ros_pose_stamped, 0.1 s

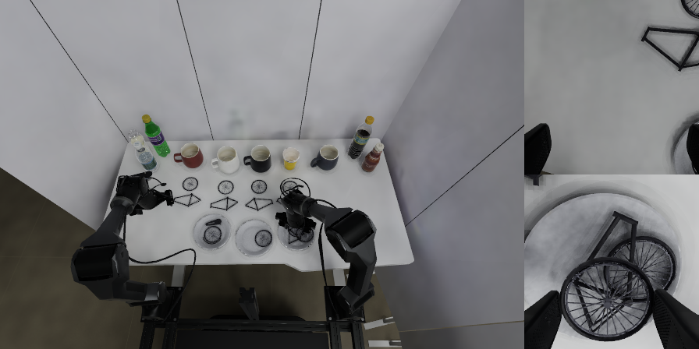R 248 -158 51, -5 -13 -99, -32 -94 14, 67. L 293 348 145, 15 5 -99, 31 -95 0, 99. Camera -122 -43 1077, 51 1 -86, 1 -100 -1
right_pose: {position: {x: 0.2483, y: -0.1576, z: 0.0509}, orientation: {x: 0.984, y: -0.165, z: -0.013, w: 0.067}}
right_gripper: {position: 0.0665}
left_pose: {position: {x: 0.2934, y: 0.3481, z: 0.1447}, orientation: {x: -0.984, y: -0.157, z: -0.080, w: 0.013}}
left_gripper: {position: 0.0992}

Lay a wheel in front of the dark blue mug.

right_pose: {position: {x: 0.2506, y: -0.1543, z: 0.0579}, orientation: {x: 0.984, y: -0.169, z: -0.012, w: 0.063}}
right_gripper: {position: 0.0613}
left_pose: {position: {x: 0.2936, y: 0.3482, z: 0.1446}, orientation: {x: -0.984, y: -0.157, z: -0.081, w: 0.013}}
left_gripper: {position: 0.0994}
